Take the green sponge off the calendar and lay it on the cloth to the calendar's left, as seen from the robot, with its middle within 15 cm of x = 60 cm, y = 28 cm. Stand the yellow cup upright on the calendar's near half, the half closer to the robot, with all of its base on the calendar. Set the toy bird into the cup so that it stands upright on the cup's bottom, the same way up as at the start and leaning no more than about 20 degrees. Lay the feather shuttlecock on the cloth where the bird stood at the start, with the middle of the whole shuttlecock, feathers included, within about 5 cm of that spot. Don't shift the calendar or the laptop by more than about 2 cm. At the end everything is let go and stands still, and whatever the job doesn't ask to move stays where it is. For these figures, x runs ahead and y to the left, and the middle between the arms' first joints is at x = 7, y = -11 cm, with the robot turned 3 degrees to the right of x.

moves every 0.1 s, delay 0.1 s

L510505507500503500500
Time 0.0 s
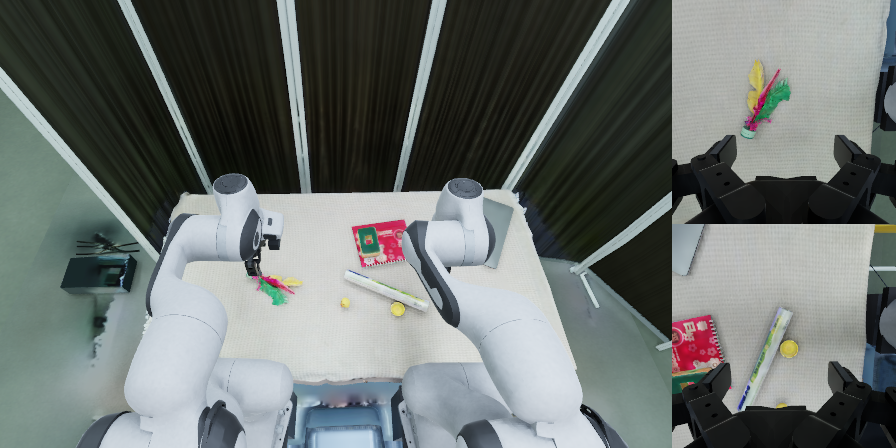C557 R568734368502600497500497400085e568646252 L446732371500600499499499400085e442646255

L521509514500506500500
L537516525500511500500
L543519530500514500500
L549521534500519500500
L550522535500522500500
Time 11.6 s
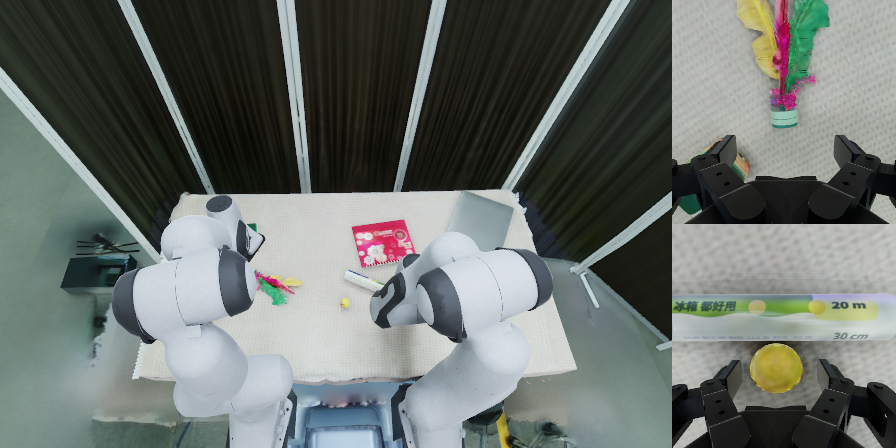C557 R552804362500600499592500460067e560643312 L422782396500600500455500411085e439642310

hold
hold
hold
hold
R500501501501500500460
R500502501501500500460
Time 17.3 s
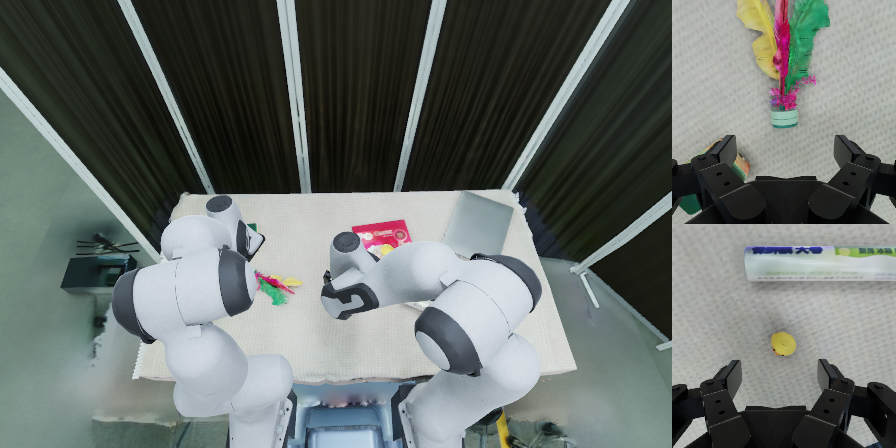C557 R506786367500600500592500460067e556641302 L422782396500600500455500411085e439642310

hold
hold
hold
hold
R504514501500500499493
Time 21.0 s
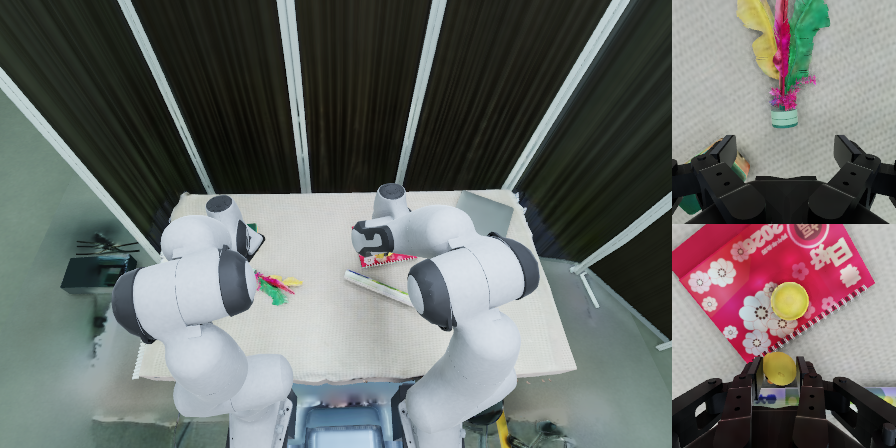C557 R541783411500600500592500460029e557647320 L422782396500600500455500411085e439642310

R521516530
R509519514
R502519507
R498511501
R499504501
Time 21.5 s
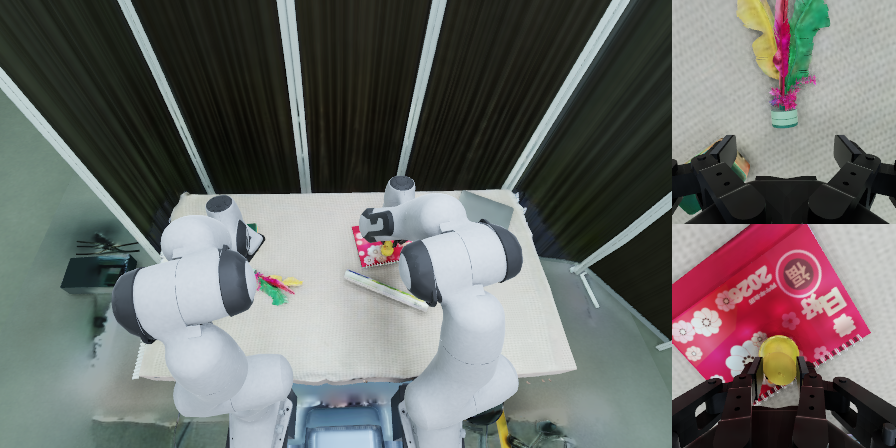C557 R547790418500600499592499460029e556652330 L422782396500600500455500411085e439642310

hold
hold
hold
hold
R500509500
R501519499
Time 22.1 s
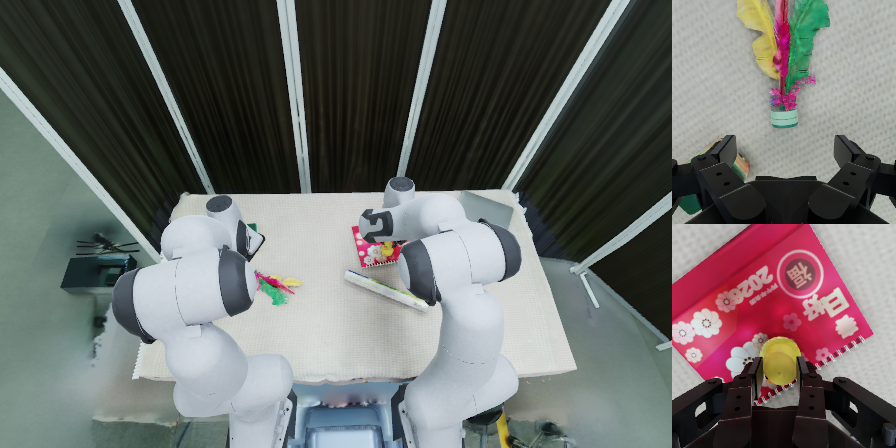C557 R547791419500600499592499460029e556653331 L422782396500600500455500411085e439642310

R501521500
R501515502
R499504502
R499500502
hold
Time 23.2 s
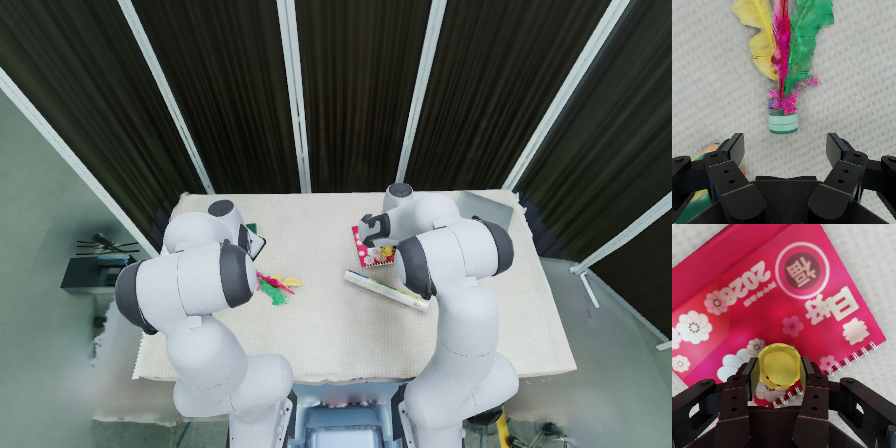C557 R547797419500600500592500460041e555655334 L422789395500600499456500410069e438644316

R500490500500500500540 L501530501
R500479500500500500531 L500523501
R501462497500500500522 L500513501
R502454494500500500514 L500510502
R504455478500500499506 L500506501
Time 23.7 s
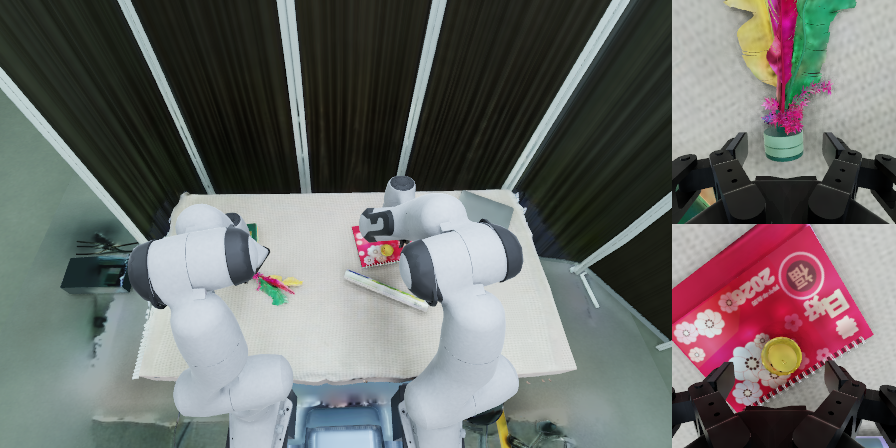C557 R547784419499600500592501460085e558650326 L423802395500600500457500410066e436649327

R505460465 L500502501
R505475461
R505486467
R504498483
R501500495
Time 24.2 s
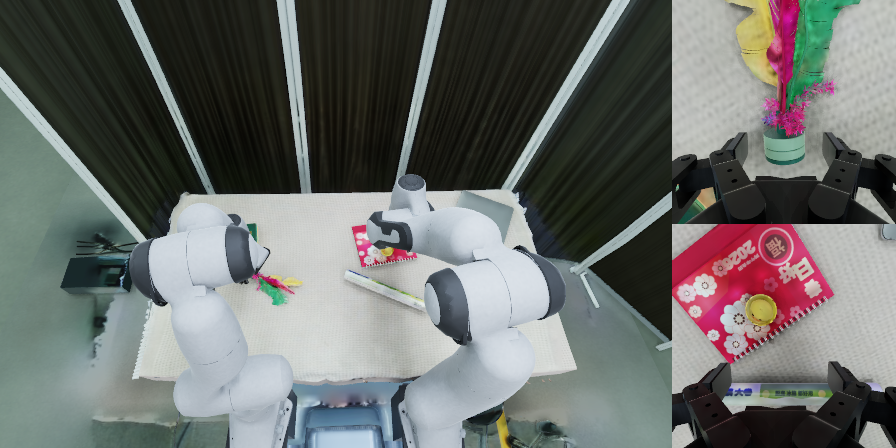C557 R549772404500600500592500460085e564642309 L423803395500600500457500410066e436650329

hold
hold
hold
hold
hold
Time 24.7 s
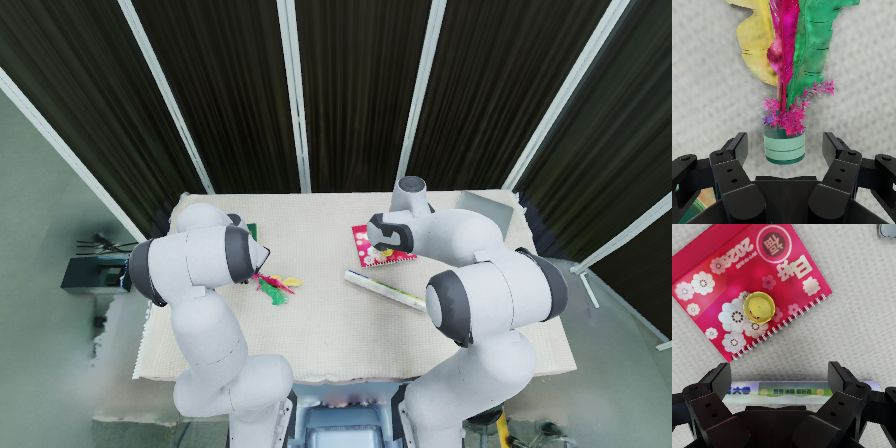C557 R549772404500600500592500460085e564642309 L423803395500600500457500410066e436649328

hold
hold
L500500500500500500460
L500500500500500500460
L500500500500500500460
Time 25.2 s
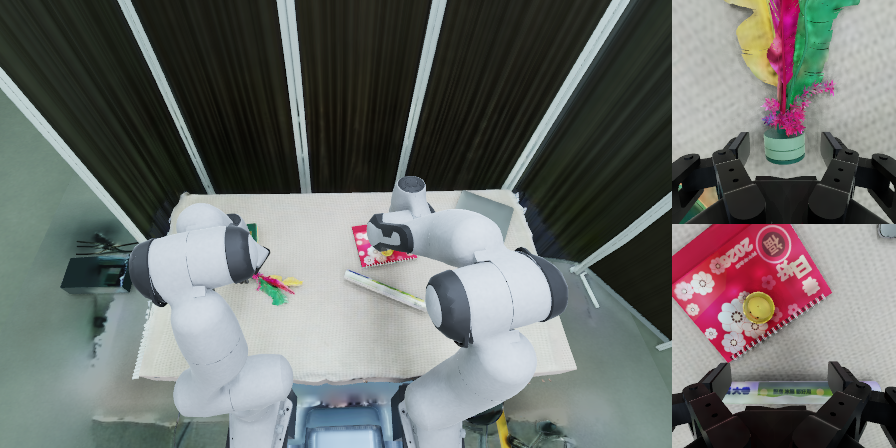C557 R549772404501600500592500460085e564642309 L423803395500600500457500410058e436649328

L500500500500500500460
L500500500500500500460
L500500500500500500466
L500501500500500500474
L500501500500500500474
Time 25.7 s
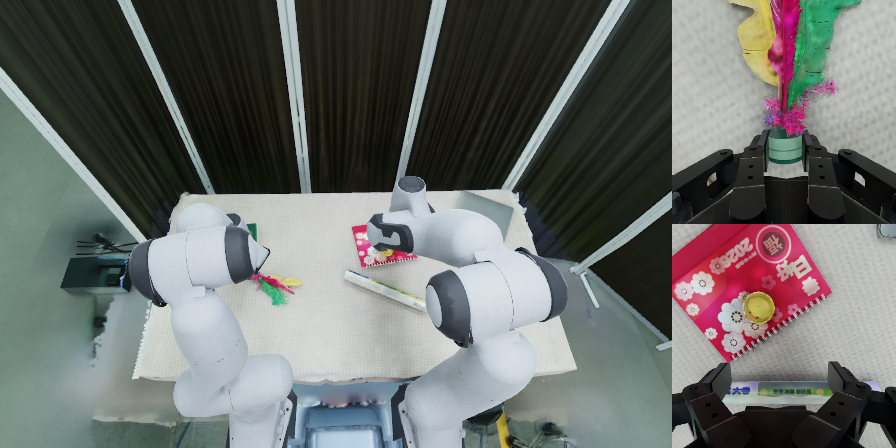C557 R549772404501600500592499460085e564642309 L423802395500600500457500410026e436649328

L500490500500500500474
L500479500
L504461499
L507453497
L526456490
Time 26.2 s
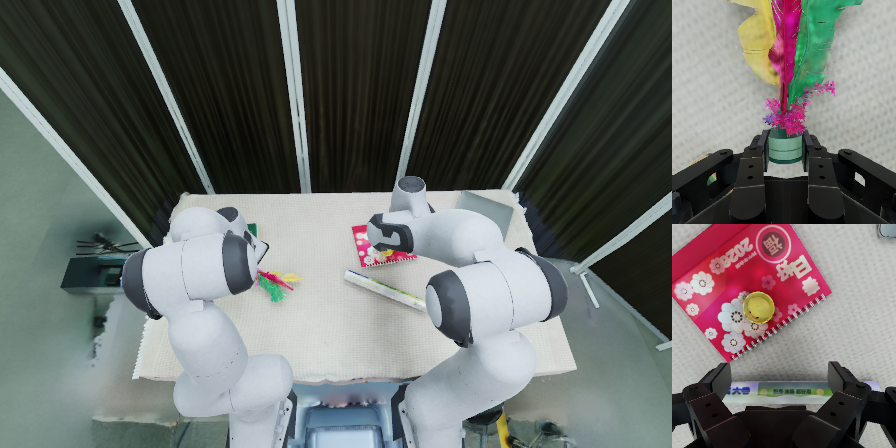C557 R549772404501600500592499460085e564642309 L424789396500600500456500410026e439645317

L543463485
L559481481
L560492481
L560501480
L561500481
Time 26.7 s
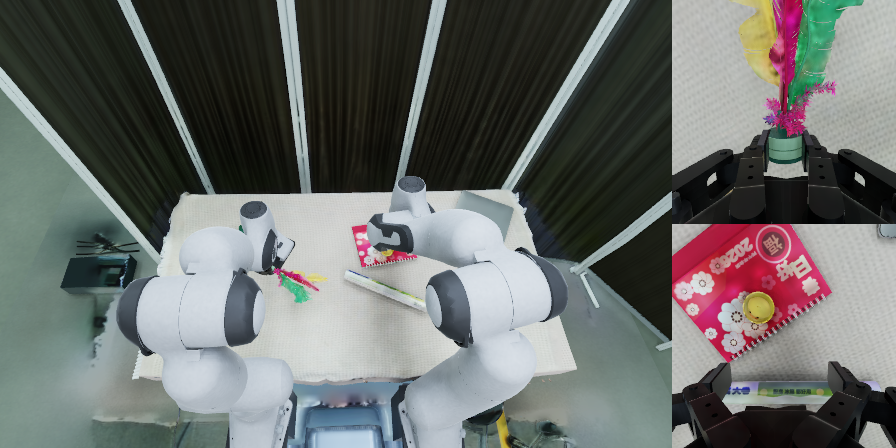C557 R549772404501600500592499460085e564642309 L449779388500600500456500410026e445640301

L561499481
L561501481
L555516483
L550530486
L529541493
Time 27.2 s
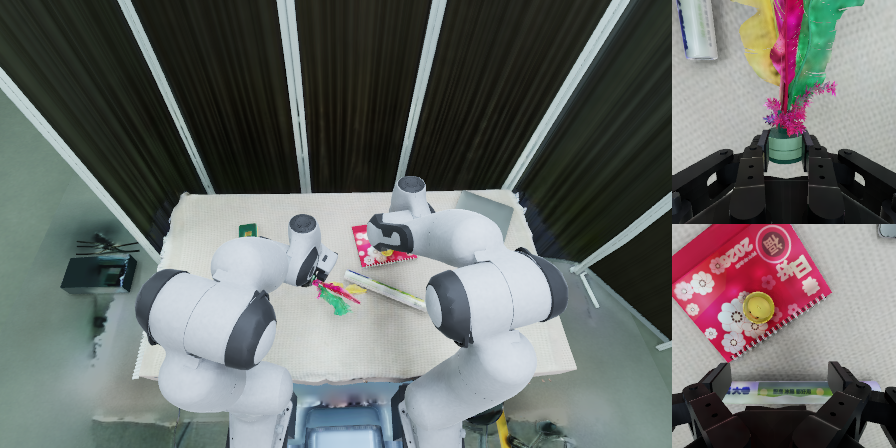C557 R549772404501600500592499460085e564642308 L483785378500600500456500410026e450641303

L514540499
L500530503
L500523503
L500515502
L501512501
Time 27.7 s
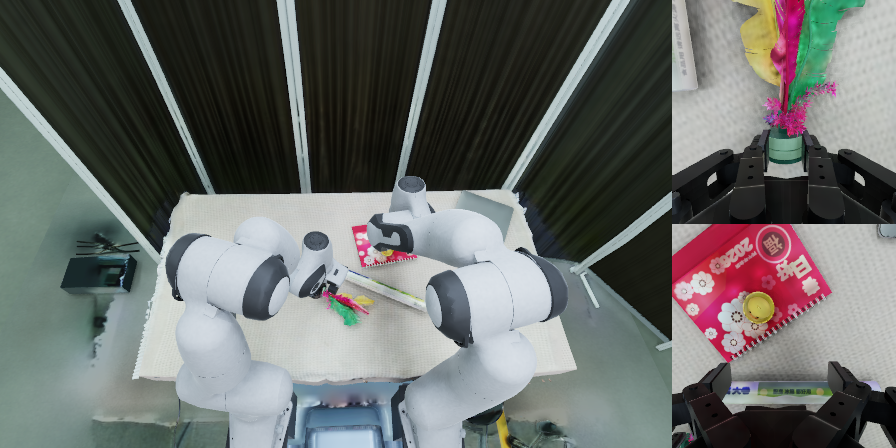C557 R549772404501600500592499460085e564642308 L486801377500600500456500410025e453646320

L501506501
L500501502
hold
hold
hold
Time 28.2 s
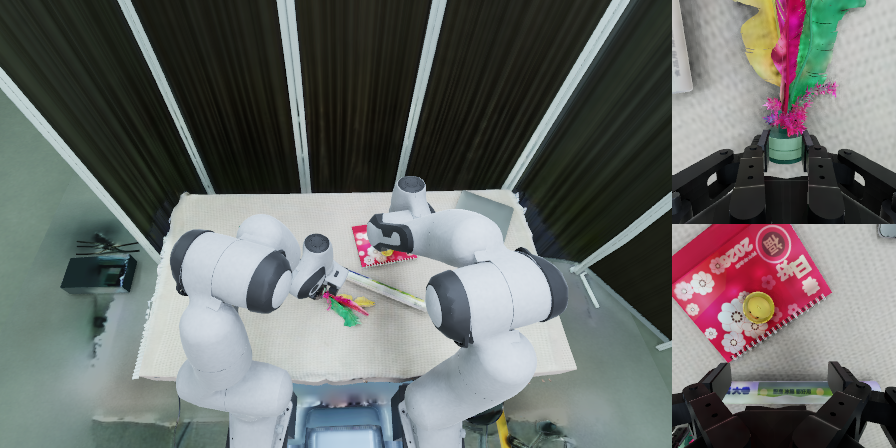C557 R549772404501600500592499460085e564642308 L486802378500600500457500410025e454647323

hold
L500500500500500500540
L500500500500500500540
L500499500500499500540
L500499500500499500540
L500487500500500500540
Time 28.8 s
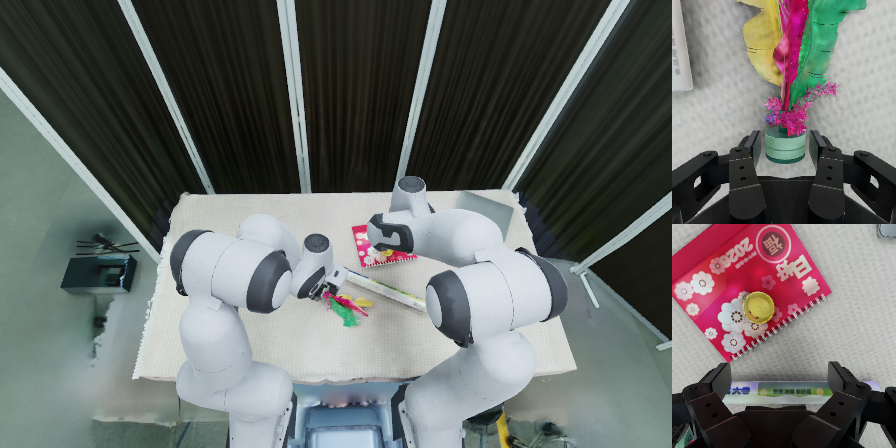C557 R549772404501600500592499460085e564642308 L486802378500600500457500410048e453646321

L500476500500500500533
L500457499500500500523
L499448498499500500514
L500451498499500500505
L500460499
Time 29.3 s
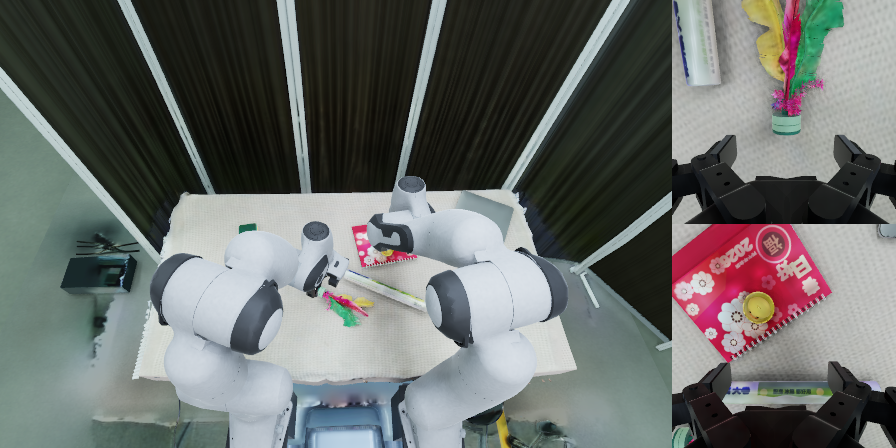C557 R549772404501600500592499460085e564642308 L486784378500600500457500410085e452641305

L500483499
L500496499
L500503500
hold
hold
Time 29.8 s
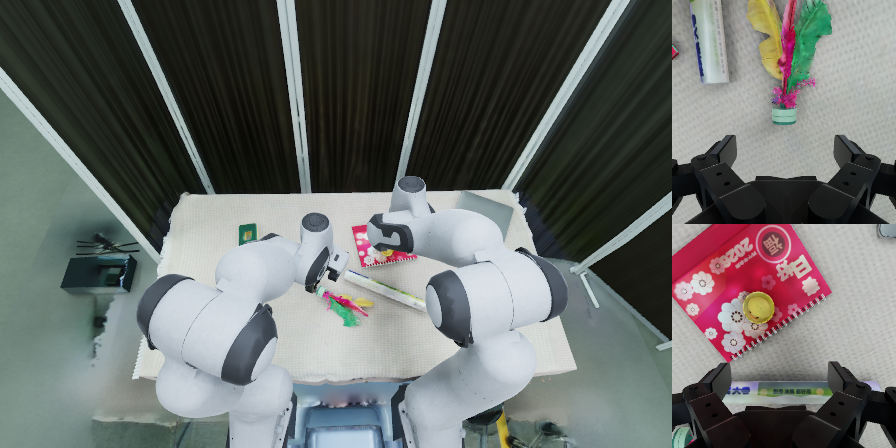C557 R549772404501600500592499460085e564642308 L486777378499600500457500410085e451639295

hold
hold
hold
hold
hold
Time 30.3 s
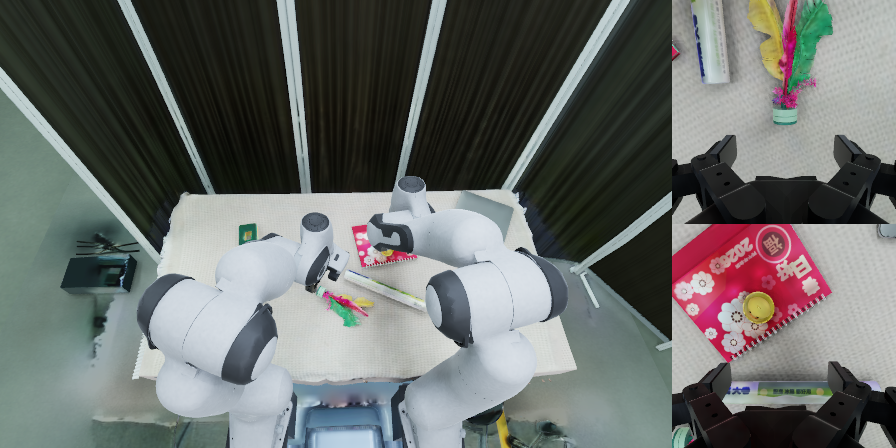C557 R549772404501600500592499460085e564642308 L486777378500600500457500410085e451639295

hold
hold
hold
hold
hold
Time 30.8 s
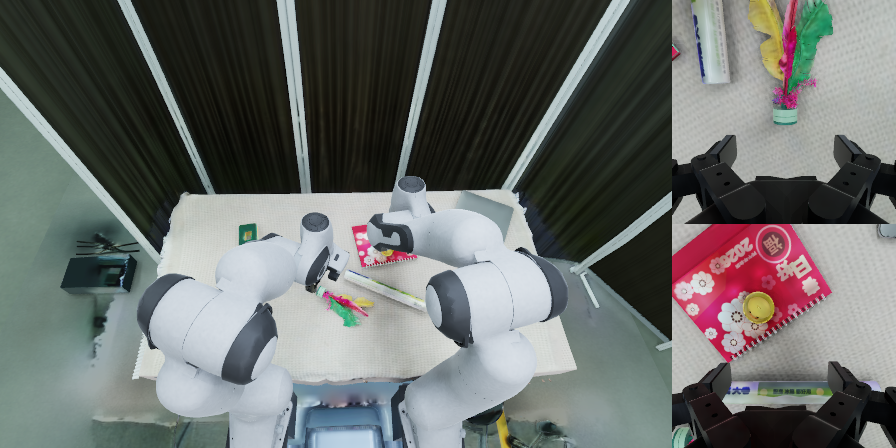C557 R549772404501600500592499460085e564642308 L486777378500600500457500410085e451639295

hold
hold
hold
hold
hold
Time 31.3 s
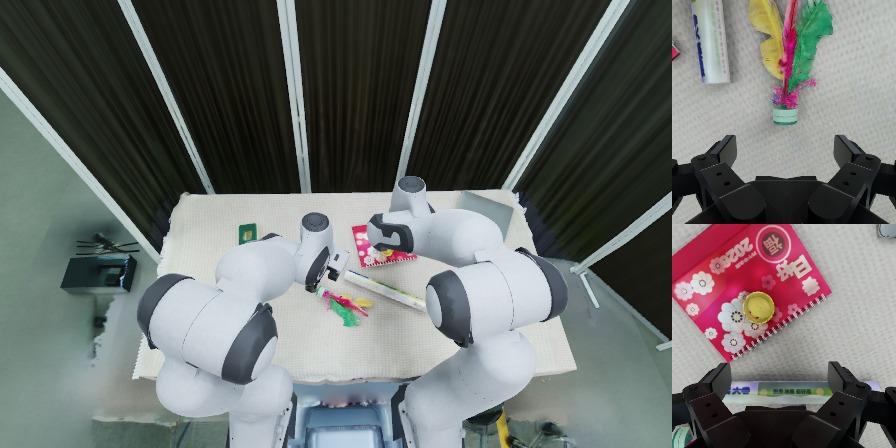C557 R549772404501600500592499460085e564642308 L486777378500600500457500410085e451639295

done
